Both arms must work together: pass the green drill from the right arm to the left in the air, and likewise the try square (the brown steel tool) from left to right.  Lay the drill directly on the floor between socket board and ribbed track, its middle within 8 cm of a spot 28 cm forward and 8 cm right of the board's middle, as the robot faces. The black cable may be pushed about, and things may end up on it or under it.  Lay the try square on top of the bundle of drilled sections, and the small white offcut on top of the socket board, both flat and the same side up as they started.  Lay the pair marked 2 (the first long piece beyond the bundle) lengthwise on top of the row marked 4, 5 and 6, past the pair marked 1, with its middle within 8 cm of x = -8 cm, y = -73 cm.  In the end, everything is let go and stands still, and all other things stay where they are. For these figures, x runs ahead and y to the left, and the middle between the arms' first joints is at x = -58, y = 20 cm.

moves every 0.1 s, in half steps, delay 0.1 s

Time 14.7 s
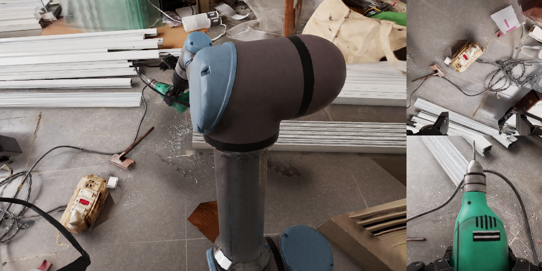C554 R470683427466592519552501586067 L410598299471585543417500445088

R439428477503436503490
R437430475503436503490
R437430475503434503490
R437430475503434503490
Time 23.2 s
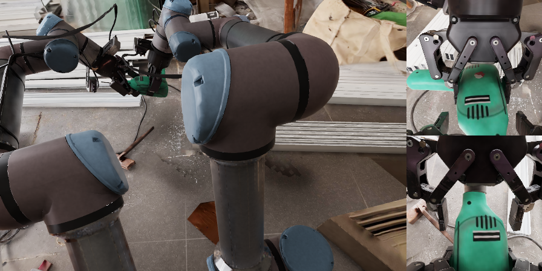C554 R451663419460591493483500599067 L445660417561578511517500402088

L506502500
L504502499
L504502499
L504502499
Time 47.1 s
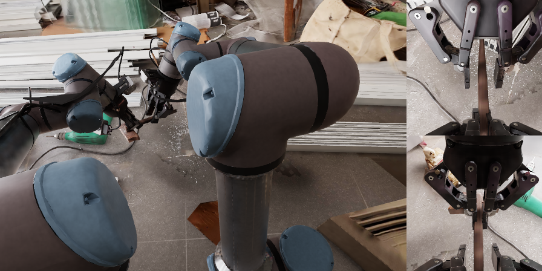C554 R455674393458587473447500585037 L445675387532593519553500415010

R497508497
R497508497
R497508497
R496510496
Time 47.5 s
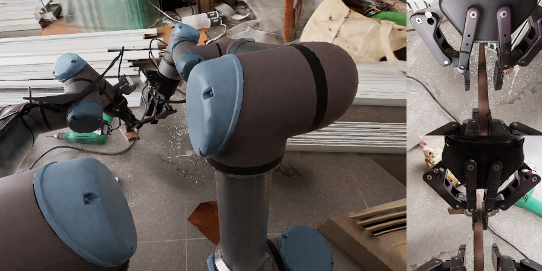C554 R454674393458587473447500585037 L445675387532593519553500415010

R496510496
R496510496
R496510496
R497508497500500500463
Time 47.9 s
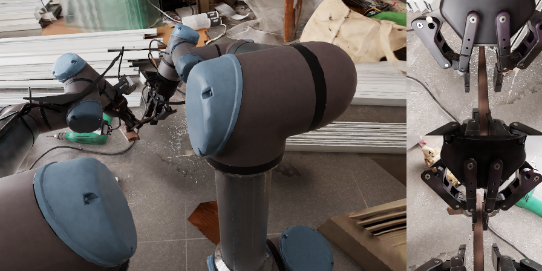C554 R454675393458587473447500585037 L445675387532593519553500415010

R500506497500500500463
R500504497500500500463
hold
R500502497500500500474
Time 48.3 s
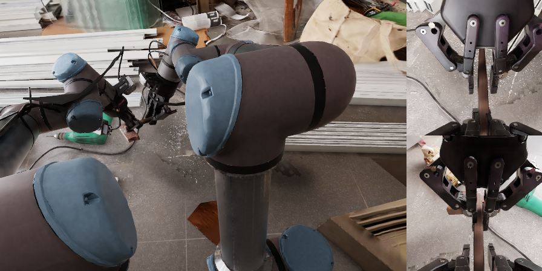C554 R454676392458587474447500585012 L445675387532593519553500415010

R499500499500500500488
R500500497500500500492
R501500499500500500492
R501500499500500500492
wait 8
L501500501501500499521
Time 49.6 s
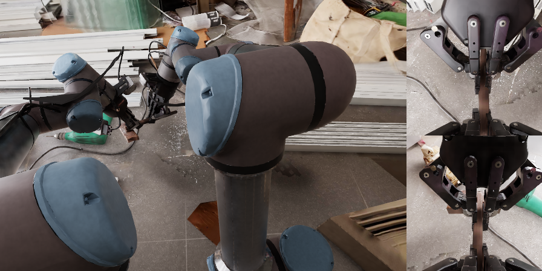C554 R453676392458587474447500585009 L445675387532593519553500415010

L501500501501500499521
L501500501501500499521
L501500501500500500521
L500500500500500500519
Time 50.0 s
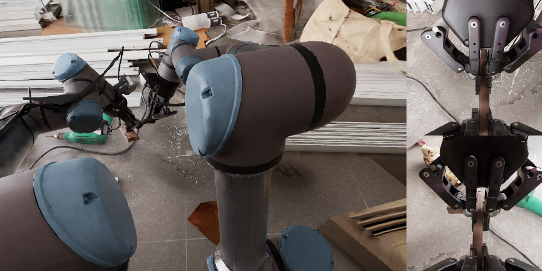C554 R454676392458587474447500585009 L445675387532593520553500415027

hold
hold
hold
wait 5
L496486496500500500536
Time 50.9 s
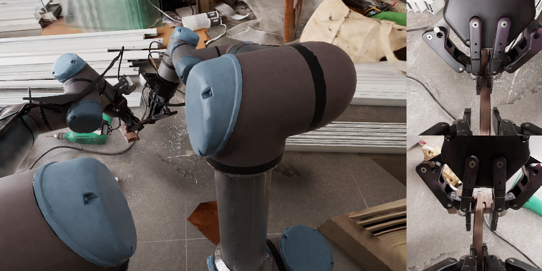C554 R454676392458587474447500585009 L445675387532593519553500415031

L490472493500500500536
L481444487500500500536
L473422485500500500536
L472418483500500500529
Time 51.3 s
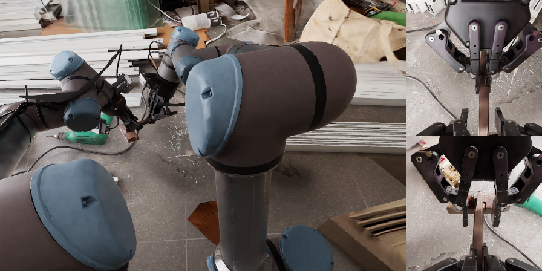C554 R454676392458587474447500585009 L444671386532593519553499415053

L472418483500500500514
L479438488
L486458492
L493476496
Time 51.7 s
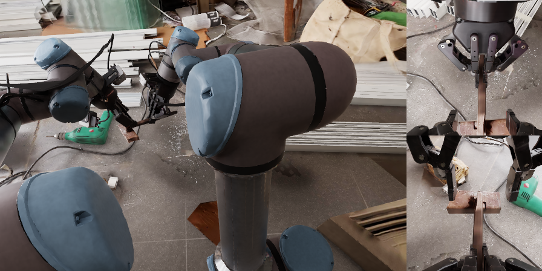C554 R454676392458587474447500585009 L441662384532593519553499415067

L496488499
L499494499
hold
hold
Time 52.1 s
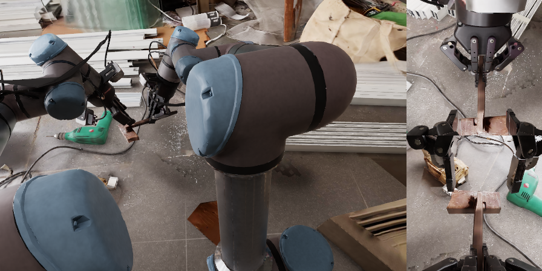C554 R454676392458587474447500585009 L440661384532593519553499415067

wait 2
R510502507
R546506525500506500492
R598510551500514500492
R664518576500522500492
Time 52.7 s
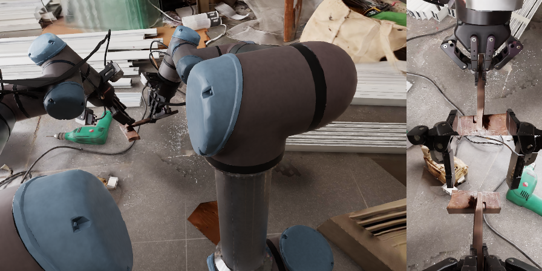C554 R456676394457587474448500586009 L440661384532593519553500415067

R729524592499532499492
R696520574500526500492
R737524572500532497492
R775526562501536499492
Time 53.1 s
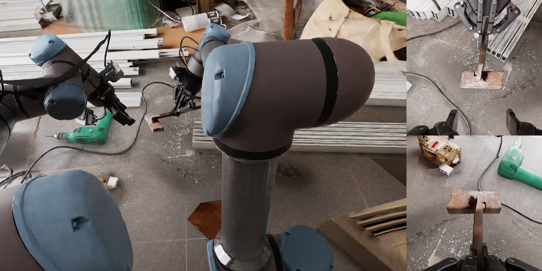C554 R480679405455587480459500591009 L440661384532593519553500415067

R727522545499530499492
R766524534500536500492
R789526514500540500492
R733522504500532500492
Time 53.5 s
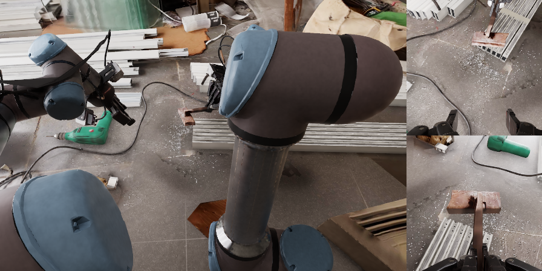C554 R511681411453587487472500596009 L440661384532593519553500415067

R754524486500536500492
R757524466499536501492
R703520467499528501492
R705520454499530501492
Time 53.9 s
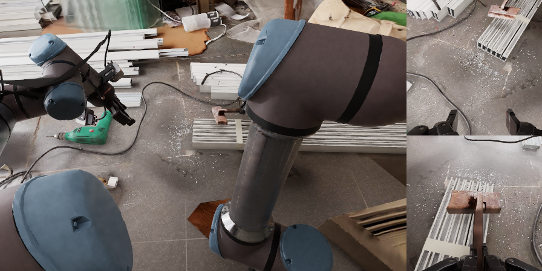C554 R542684410451587494487500599009 L440661384532593519553500415067

R689520444499528501492
R672518441499526501492
R635514448499522501492
R590510462499514501492
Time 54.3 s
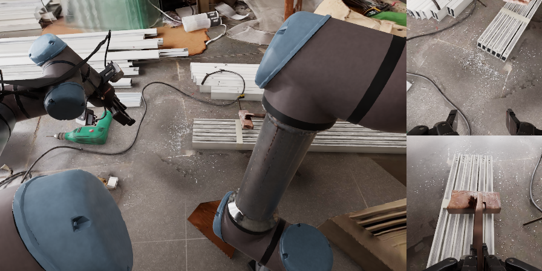C554 R564686404450587499498500600009 L440661384532593519553499415067

R552506475500508500492
R525504486
R511502491
R503502494
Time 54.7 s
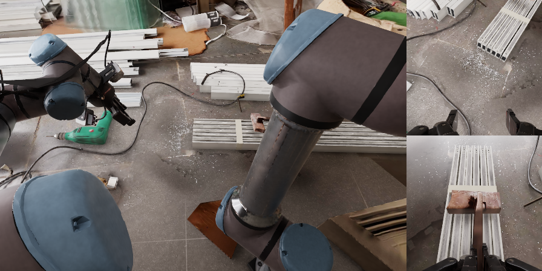C554 R571687402450587501502500600009 L440661384532593519553499415067

R501500496
hold
hold
hold
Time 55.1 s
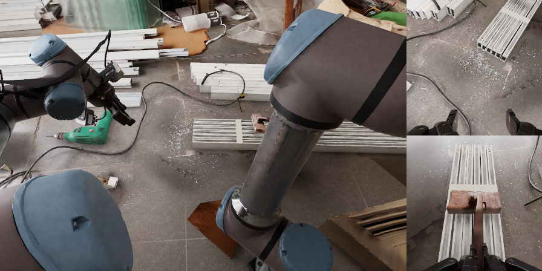C554 R571687401450587501502500600009 L440661384532593519553499415067

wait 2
R499510499
R499522496
R499532496
R499540496
R500538497
R501534499
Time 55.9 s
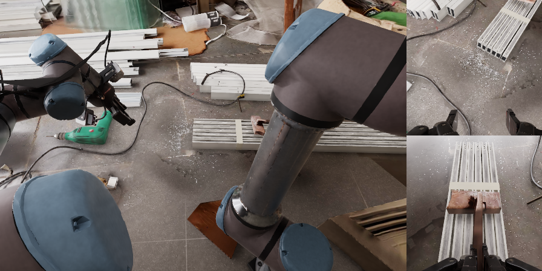C554 R571690400450587501502500600009 L440661384532593519553499415067

R501526499
R501520499
R500514500499500501523
R500510500499500501522
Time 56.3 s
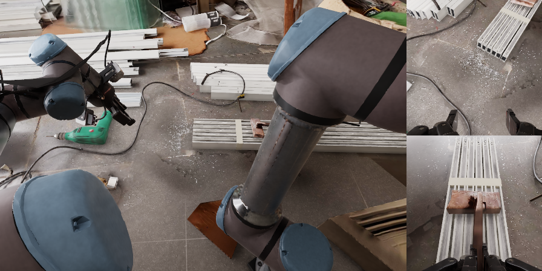C554 R571693400450587501502500600009 L440661384532593519553499415067

R500506500500500500522
R501504501500500500522
R501502501500500500515
hold
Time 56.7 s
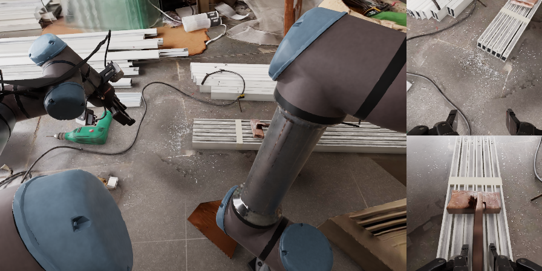C554 R571694400450587501502500600031 L440661384532593519553499415067

hold
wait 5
R503480500500500500525
R506462500500500500525
R511426500500500500525
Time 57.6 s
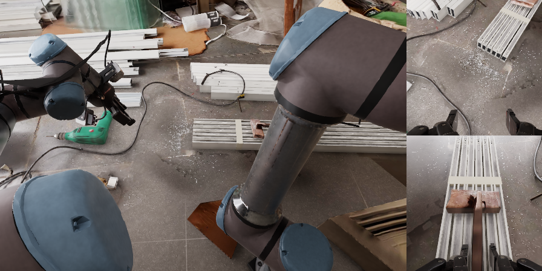C554 R571693400450587501502500600031 L440661384532593519553500415067

R517394500500500500525
R518388498500500500514
R517390497
R511418497
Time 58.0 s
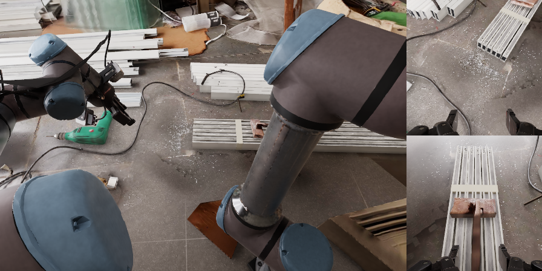C554 R573682400450587501502500600056 L440661384532593519553500415067

R507446499
R503468497
R501484499
R499492499
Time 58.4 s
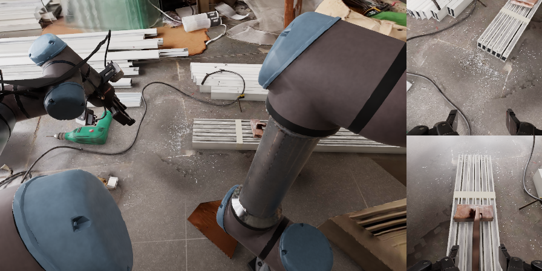C554 R574675400450587501502500600056 L440661384532593519553500415067

R499496499
hold
hold
hold
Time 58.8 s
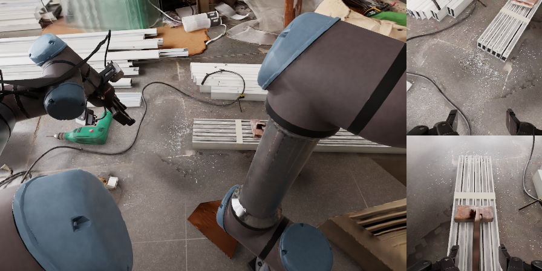C554 R574675400450587501502500600056 L440661384532593519553500415067

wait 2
L494508494500502503500
L484530476500512511500
L468562447499526521500
L451594413498542534500
L435618381495558542500
L425634354491570547500
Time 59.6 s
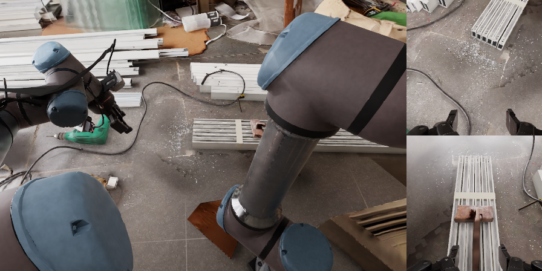C554 R574675400450587501502500600056 L436669377525596515542504409067

L420636338486574548500
L426626335484574545500
L435606349483566540500
L452578380485552530500
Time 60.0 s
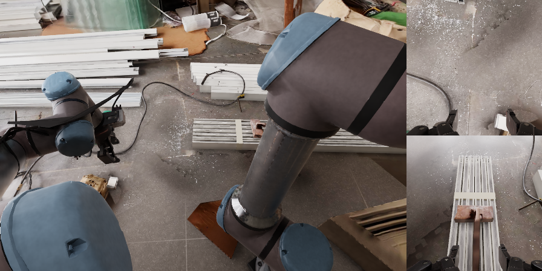C554 R574675400450587501502500600056 L427685358508600505512504401067

L468550418489536520500
L481528451494520511500
L491514475497510506500
L496506487
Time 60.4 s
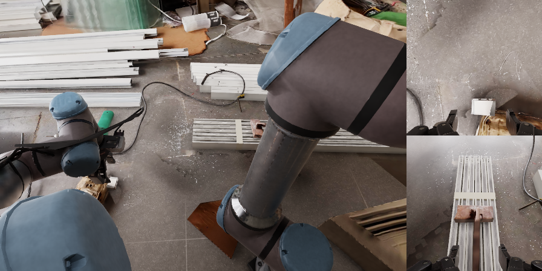C554 R574675400450587501502500600056 L424691349501600500497500400067

L497502494
hold
hold
hold
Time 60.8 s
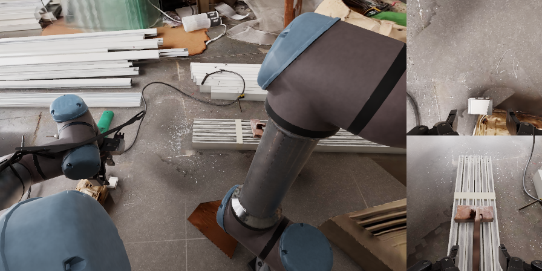C554 R574675400450587501502500600056 L423692348500600500497500400067

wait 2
L501510501500502500493
L501520501500502500493
L501532501500504500493
L501544499
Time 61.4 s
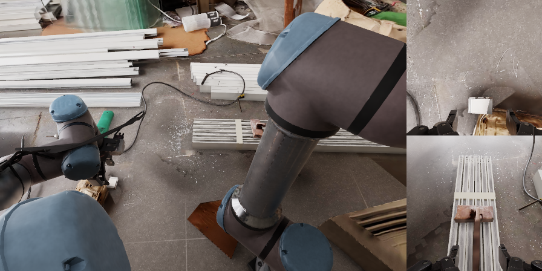C554 R574675400450587501502500600056 L423692348500600500496500400064

L501548499
L501552499
L501552499
L501552499
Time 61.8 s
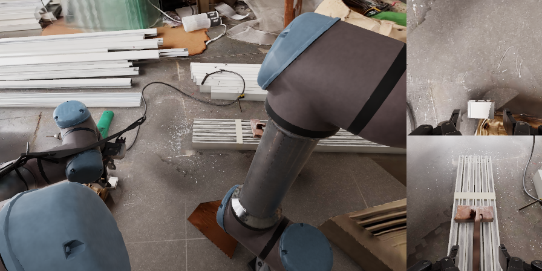C554 R574675400450587501502500600056 L423698348500600501495500400060

L501548499
L501546499
L501538499
L503532500
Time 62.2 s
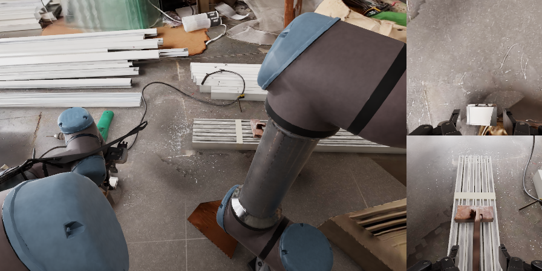C554 R574675400450587501502500600056 L423703348500600501495500400060

L503524500
L503520500
L501514499499502499460
L501510499499502499460
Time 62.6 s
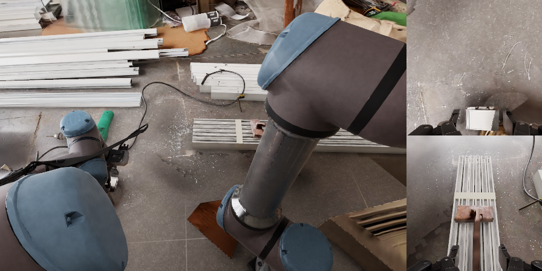C554 R574675400450587501502500600056 L423705348500600500495500400060

L501508499499502499460
L501506499
L501504499500500500460
L501504501500500500463
